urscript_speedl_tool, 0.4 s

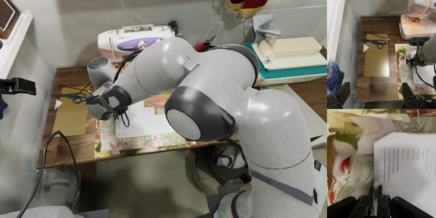R -206 794 469, 0 100 0, 99 0 13, 9. L -392 425 323, -4 88 48, 99 -1 11, 88. Camera 817, 3 84 55, 100 -3 0

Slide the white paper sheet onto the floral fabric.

speedl(in_tool([0.001, -0.003, 0.002, 0.00, 0.00, 0.01]), a=5) # right
rq_move(248) # right
speedl(in_tool([0.000, 0.000, 0.000, 0.00, 0.00, 0.00]), a=5) # left
rq_move(0) # left
